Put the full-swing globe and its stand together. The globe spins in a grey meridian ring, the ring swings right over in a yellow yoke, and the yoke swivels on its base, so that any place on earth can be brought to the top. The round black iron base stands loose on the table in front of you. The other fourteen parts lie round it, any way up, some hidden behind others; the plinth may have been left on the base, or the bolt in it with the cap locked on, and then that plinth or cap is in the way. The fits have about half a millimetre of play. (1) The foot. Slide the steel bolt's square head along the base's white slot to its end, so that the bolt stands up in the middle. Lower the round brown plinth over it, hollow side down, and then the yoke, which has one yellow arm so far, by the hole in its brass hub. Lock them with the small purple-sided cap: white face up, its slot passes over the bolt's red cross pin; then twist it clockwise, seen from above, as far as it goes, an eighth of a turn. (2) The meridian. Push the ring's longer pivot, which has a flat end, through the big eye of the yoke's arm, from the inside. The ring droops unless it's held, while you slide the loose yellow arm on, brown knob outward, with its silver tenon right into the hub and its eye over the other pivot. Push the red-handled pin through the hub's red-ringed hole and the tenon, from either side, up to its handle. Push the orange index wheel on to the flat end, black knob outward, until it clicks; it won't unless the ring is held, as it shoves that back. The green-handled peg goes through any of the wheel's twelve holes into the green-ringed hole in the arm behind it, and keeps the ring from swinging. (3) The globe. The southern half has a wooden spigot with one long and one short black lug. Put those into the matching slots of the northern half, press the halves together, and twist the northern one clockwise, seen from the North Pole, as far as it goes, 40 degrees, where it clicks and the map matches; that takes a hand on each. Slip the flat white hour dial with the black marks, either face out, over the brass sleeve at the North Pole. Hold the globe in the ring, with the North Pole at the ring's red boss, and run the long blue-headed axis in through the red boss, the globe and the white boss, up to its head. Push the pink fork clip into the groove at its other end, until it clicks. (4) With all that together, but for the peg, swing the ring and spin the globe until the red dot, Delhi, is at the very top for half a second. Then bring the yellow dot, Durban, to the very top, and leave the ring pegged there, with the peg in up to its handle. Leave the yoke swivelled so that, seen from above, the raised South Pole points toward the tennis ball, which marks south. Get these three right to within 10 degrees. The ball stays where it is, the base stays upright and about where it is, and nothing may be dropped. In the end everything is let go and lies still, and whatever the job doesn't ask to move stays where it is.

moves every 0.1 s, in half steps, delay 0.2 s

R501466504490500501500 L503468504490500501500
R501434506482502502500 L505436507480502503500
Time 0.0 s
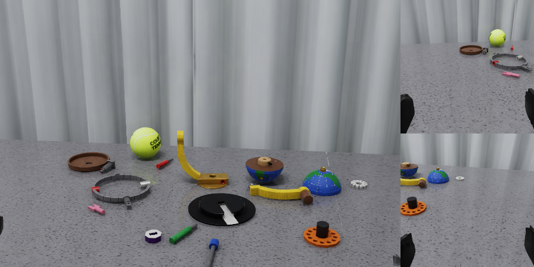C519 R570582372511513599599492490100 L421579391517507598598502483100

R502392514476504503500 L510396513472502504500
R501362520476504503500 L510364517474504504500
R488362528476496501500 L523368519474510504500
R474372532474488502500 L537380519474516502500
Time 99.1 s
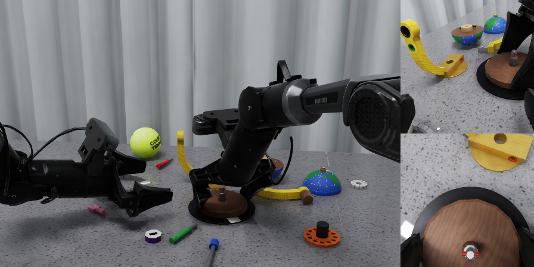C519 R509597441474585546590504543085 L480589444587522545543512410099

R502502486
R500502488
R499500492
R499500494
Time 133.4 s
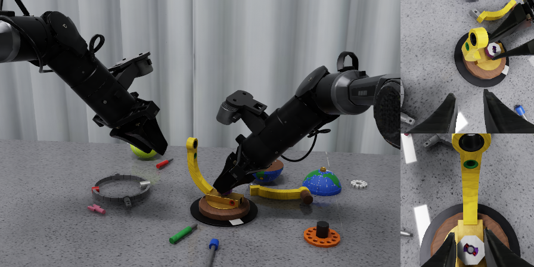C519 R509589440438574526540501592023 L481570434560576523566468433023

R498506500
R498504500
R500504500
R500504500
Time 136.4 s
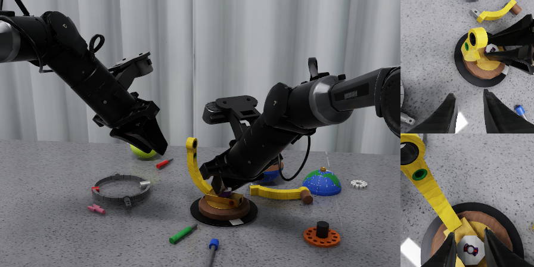C519 R510590440463574555586505551023 L481570434560576523566468433023

R505500503507514493490
R505502503507514493490
R505500503505512493490
R505500503505512493490
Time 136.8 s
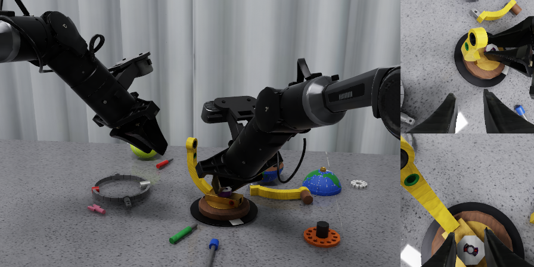C519 R510590440468575558591506542023 L481570434560576523566468433023

R505500503507512493490
R505500503507512493490
R505500503507506491490
R505500503507500491490
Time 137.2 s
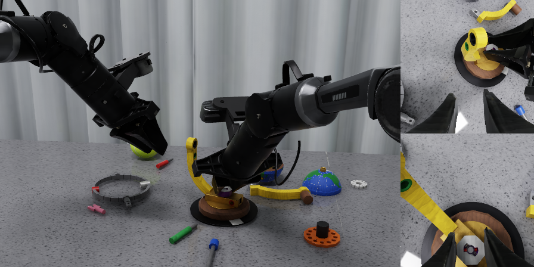C519 R510590440474575561594506533023 L481570434560576523566468433023

R505500503507496491490
R505500503505496491490
R505500503505496491490
R505500503505496493490
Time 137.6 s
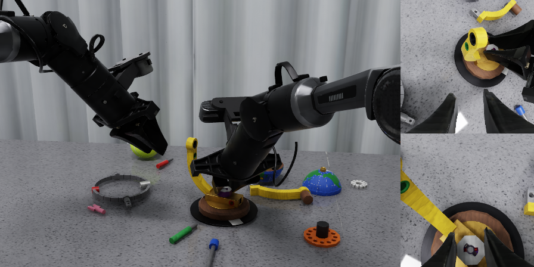C519 R510590440476575562595506530023 L481570434560576523566468433023

R503500504505496493490
R503500504
R503500504
hold
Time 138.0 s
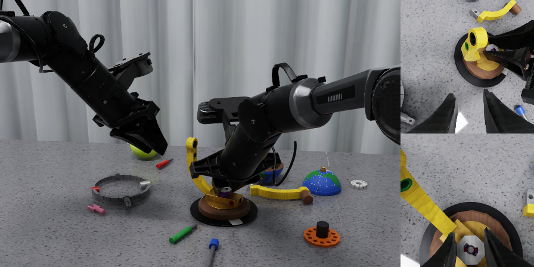C519 R510590440477574563595502532023 L481570434560576523566468433023

hold
R498498500 L480516515499488506500
R498496500 L458532530500476512500
R498496500500500500514 L439544543502464516500
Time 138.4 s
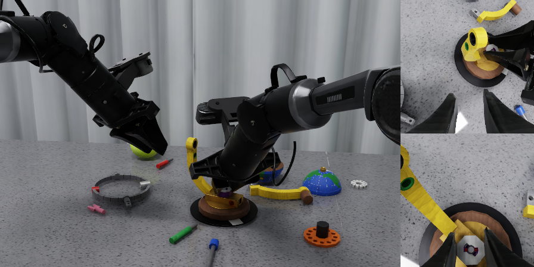C519 R510590440477574563595501532023 L481571434560577523567468433023

R498498500500500500512 L428548548506460517500
R498498500500500500509 L444532536506470513500
R503478490 L441522538510472513500
R505460479 L433520544514468514500
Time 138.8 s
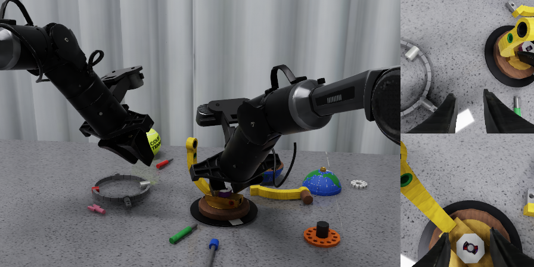C519 R510591439478575563595501532034 L474578439549582531579473445023

R505462481 L444514536514474512500
R505454479 L437516539516472512500
R505452477 L427516544520470513500
R503462481 L441510538518478512500
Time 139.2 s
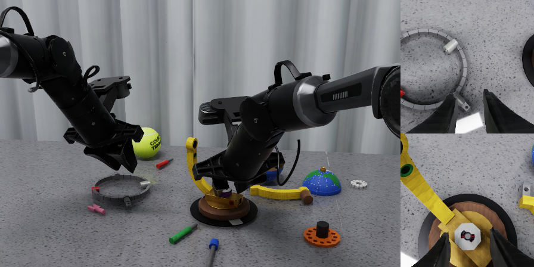C519 R511589437478575562595501532034 L466582443538584539588480456023

R528472480499506510500 L439510543522478511500
R553480475497512519500 L436510547524478513500
R554482478497512521500 L443510542524480513500
R560478482501516524500 L451508539522484511500
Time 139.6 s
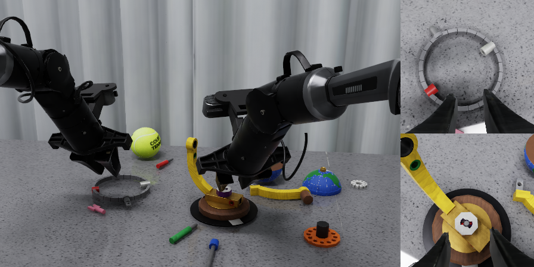C519 R514586432478576561595503531034 L458586447528583548594487468023

R562474481504518528500 L461508538521488509500
R562476481504518528500 L467508537519492507500
R566476481506520527500 L475514536517496508500
R570476480510524529500 L481520535515498506500
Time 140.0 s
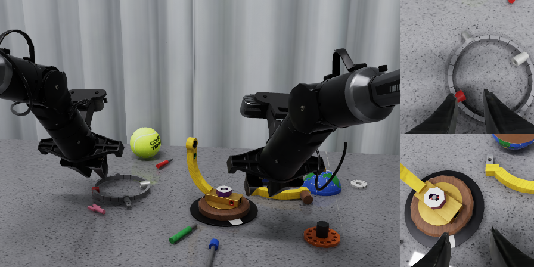C519 R525586427475576561597514521034 L452589451520580557597492477023

R559478486509522525500 L486516530513500506500
R550480497515520520500 L487506524511502507500
R547482504519518518500 L488498518511504507500
R539488519523512507500 L490492516511504507500
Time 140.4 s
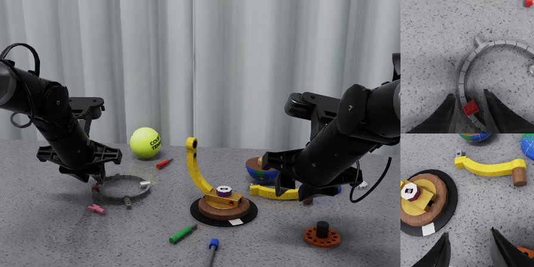C519 R535584422473571565596526511034 L450593455517579559598493480023

R529494534524508499500 L492490513511504507500
R525504547524506485500 L492492513509504507500
R530516554523506475500 L490492514509504507500
R534532556518508467500 L493494511509504505500
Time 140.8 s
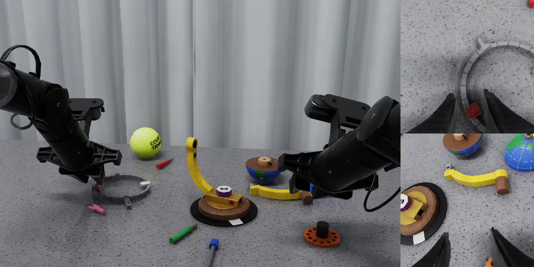C519 R540583423475563574596527510034 L450593455517578560598494480023

R531538552515506464500 L495496507506504503500
R524528541512504470500 L498498502
R519522538509504479500
R515518536506506485500
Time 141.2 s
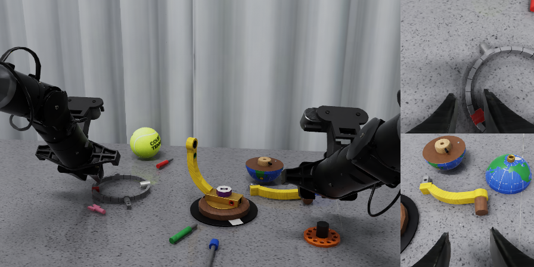C519 R546588430486558580599508511034 L449593457516576562598497478023

R513518535506506487500
R508508531507504489500
R506502531507504495500
R502498530506502497500
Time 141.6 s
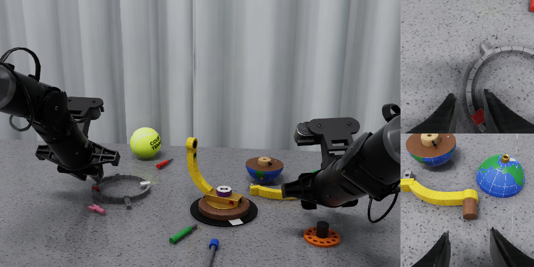C519 R548592434493558581599498510034 L449593457516576562597497478023

R500498530
R500498530
R500498530506502501500
R502496528506502501500
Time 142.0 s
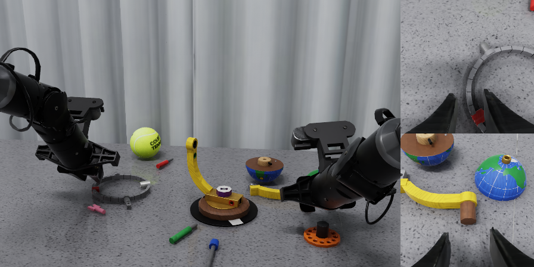C519 R548594436494558581599496510034 L449593457516576562597497478023

R501492522506502501500
R503488520506504499500
R504486518506504501500
R504486518506504499500
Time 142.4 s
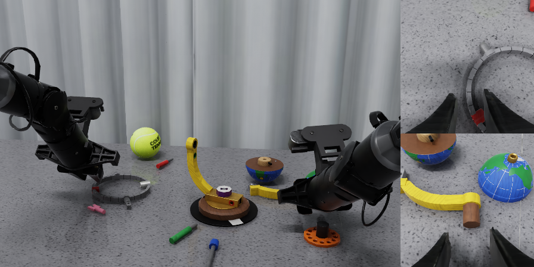C519 R547596438493558581599497511034 L449593457516576563597497478023

R504486516506504501500
R504486516506502501500
R504488512
R501492508
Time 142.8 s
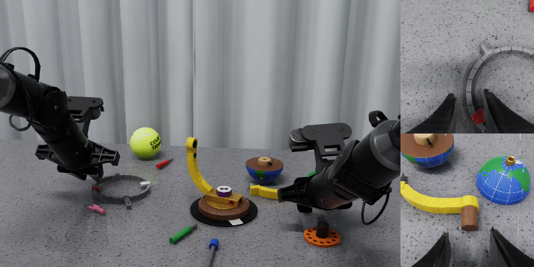C519 R548595439494557582599496510034 L449593457516576563597497478023

R503496504
R504498501
hold
hold
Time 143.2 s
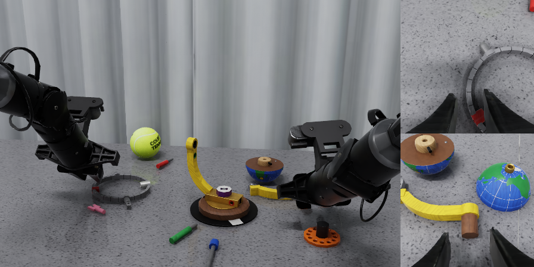C519 R548594440494556583599497510034 L449593457516576563597497478023

hold
hold
hold
hold
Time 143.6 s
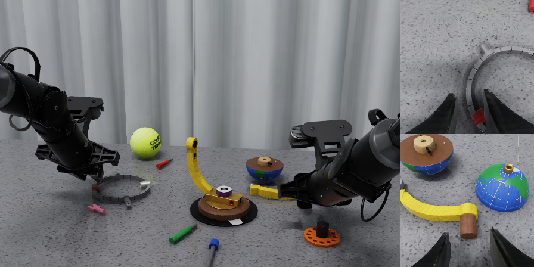C519 R548594440494556583599497510034 L449593457516576563597497478023

R499508508 L501510504
R496516517 L501520508
R498514516 L501522506
R498512516 L501526508
R498508516 L501528510
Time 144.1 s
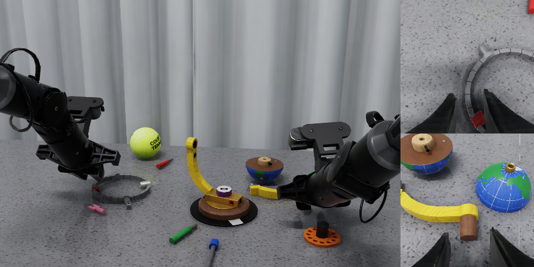C519 R548596441494556582599497510034 L449593457517575563597497477023

R500504516 L501524510
R500504514 L499522510
R500504516 L500518512
R500502512 L502514512
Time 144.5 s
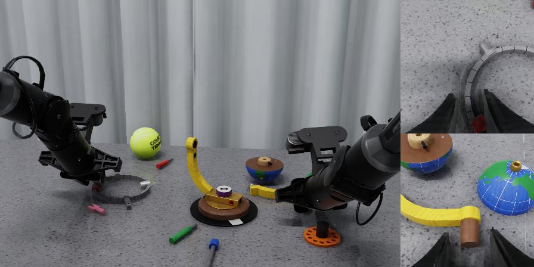C519 R548598444494557582599497510034 L450596458517576563597497477023

R500502512 L502512512
R500500512 L502510514
R501500510502500500495 L502508512500498500495
R501500504502500500495 L499506510500498502495
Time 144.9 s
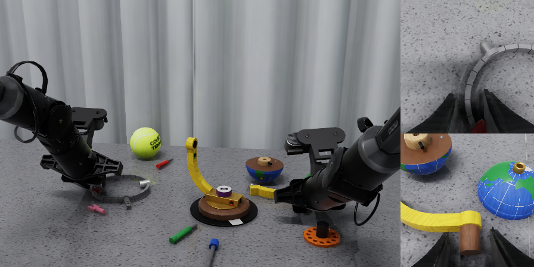C519 R547599446494556582599497510034 L450598459517576563597497477023

L499506506
L499506504
L499504504
L501504504
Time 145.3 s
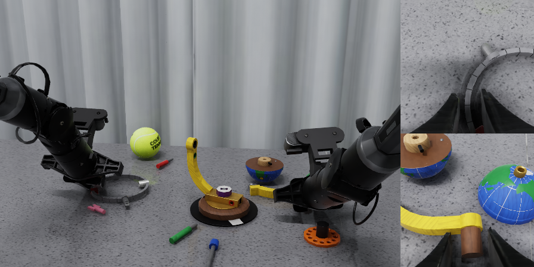C519 R547599447494556583599497510030 L450599460516576563597498477019

L500504502498500500495
L498504500498500500495
hold
hold
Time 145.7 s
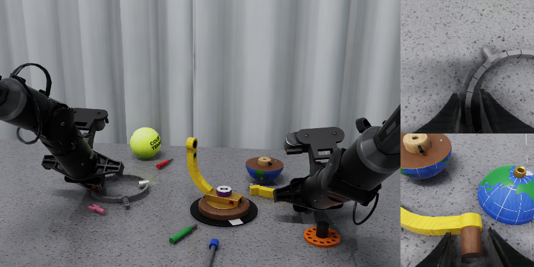C519 R547599447494556583599496510030 L450599461516576563597498478016

hold
hold
R500500500500500500483 L500502498498498500491
R500502500498500500483 L500502498498500500491
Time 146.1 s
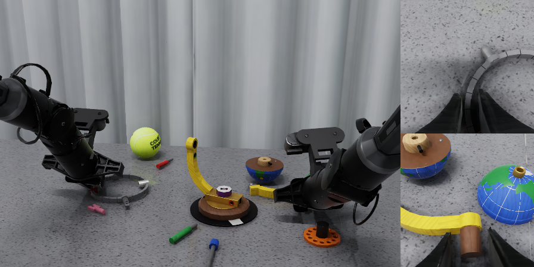C519 R548599447494555583599496509030 L450599461516576563597499477015

R500502500498500500492
hold
hold
hold
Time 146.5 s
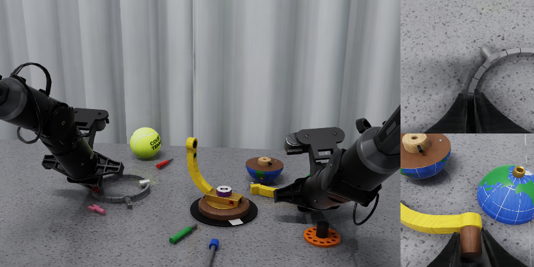C519 R548599447494555583599496509017 L450599461516576563597499477007

R500500500500500500483 L500500500500498500493
L500500500500498498493
L500500500500498498494
hold
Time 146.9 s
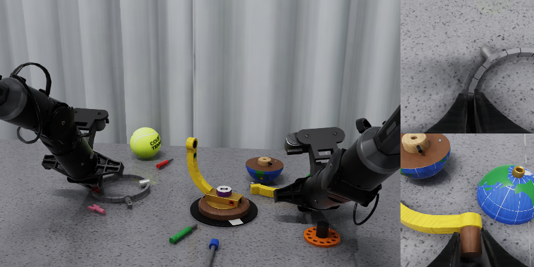C519 R548599447494555583600496509017 L450599461516576563597498478007

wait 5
R501494490 L500486500
R501486478 L498474500
R504480471 L498462500502502502494
R506474469502500498490 L500452502505502503494
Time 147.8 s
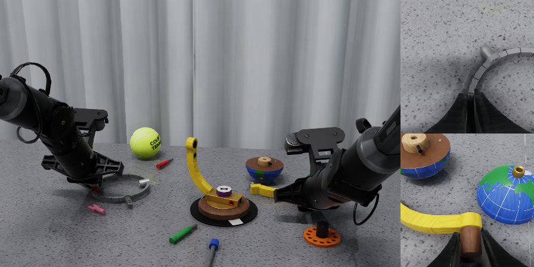C519 R548599446494556583599496509017 L449599461516577562598498478007

R511470474505500495490 L501436506511504505494
R513468478507500493490 L497426510515504506494
R516468482507500491490 L494414517526506515494
R520468485509500489490 L493406523536510523494
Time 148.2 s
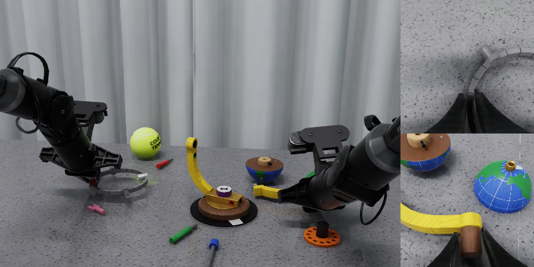C519 R549597442495556583599494510017 L449595460514577562598499479007

R527466490512500484490 L501400524542514527494
R531464492515500480490 L509396525544516526494
R542454496520498471490 L521394521546520524494
R546444498525494464490 L528396516546522524494
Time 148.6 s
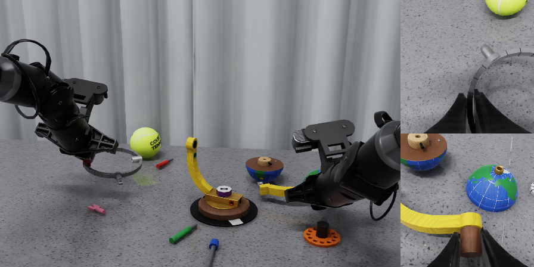C519 R552594439497554584599487511017 L446584464508568573596515476007

R544438500529492460490 L537398507544526524494
R538434499530490457490 L542404500540530525494
R530432498530486457490 L549410489536532525494
R524430497533484459490 L550414483534532526494
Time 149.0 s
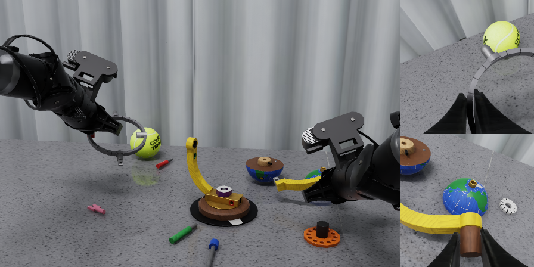C519 R559587439503545589594468513017 L450569467509551585590533471007

R513430494533482461490 L553420477532532528494
R505432491533482463490 L552426471530532528494
R496432486534480465490 L552434465528532528494
R490434485534478465490 L551438461528530530494
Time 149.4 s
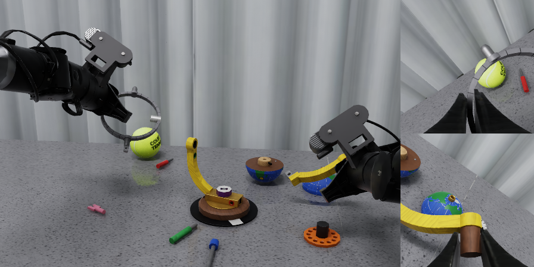C519 R563579438503533594582446517017 L459558466521538590578549461007

R481438480532476465490 L549444457526530531494
R475442477532474467490 L546448455526528531494
R470452476530474468490 L542450454526526531494
R468458476528472468490 L538452452528524530494
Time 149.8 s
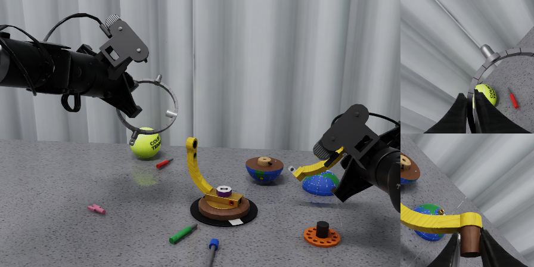C519 R562571436495520598567428518017 L470549460537530588560565453007

R468472476526474466490 L534452453528524530494
R469482478524476466490 L532452453530522530494
R469492480523476464490 L530454453532522528494
R471500482523478464490 L528456454534520528494
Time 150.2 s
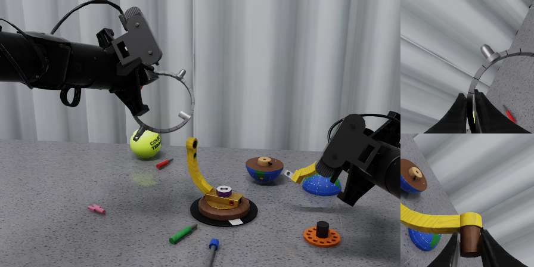C519 R558567432482512598547414519017 L479543451551526582538578451007

R469508480522478467490 L526458452534520526494
R469516480520478467490 L524458452536520523494
R469520478520478469490 L524462452533518520494
R467522478522478471490 L524464452533518520494
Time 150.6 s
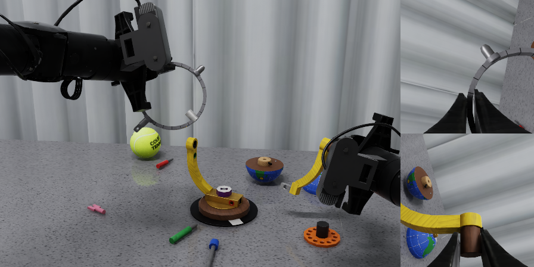C519 R552567429470507595523404514017 L487537441562522575515591460007

R457520480521478475490 L534484465529518522494
R449518483521480477490 L543502476528518524494
R464510491514488488490 L555526490524518527494
R479504497510494499490 L563544505520516530494
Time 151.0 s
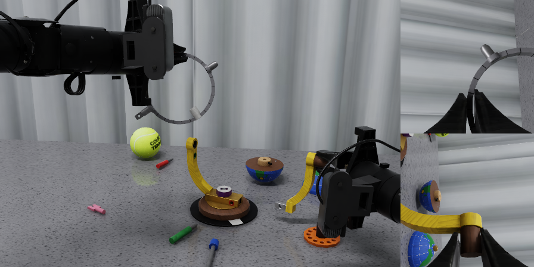C519 R546570425458505591502400506017 L492532433570517569498597478007

R492498499505498505490 L546538512511508521494
R496494501503498510490 L546536512513508520494
R496494501503498510490 L552536509517512522494
R496492501503500510490 L544526508515510518494
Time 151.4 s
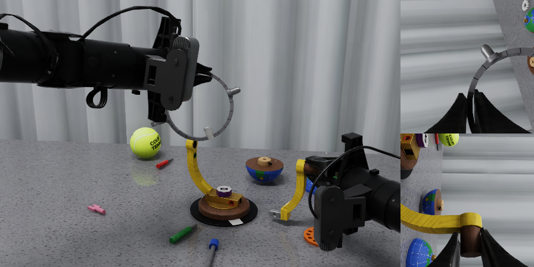C519 R542572424455505589494400502017 L502540432575523562480597489007

R498490500505500509490 L545532508515512518494
R498486498505500509490 L551536507519512520494
R498484498507498509490 L547530504519512518494
R495480497509496507490 L537524503514508512494
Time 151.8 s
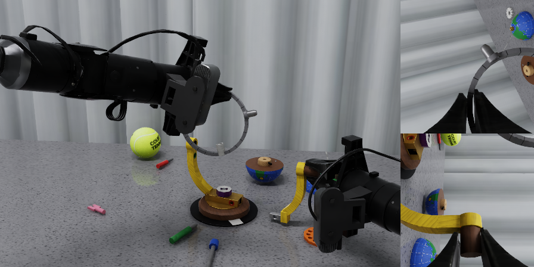C519 R543573425455506589495400504017 L510547432578528556467594499007

R494478497509496507490 L525510505509504507494
R491474495511496507490 L521502505509502505494
R491474495511496505490 L521500505508502503494
R493474495511496505490 L521500503508502503494
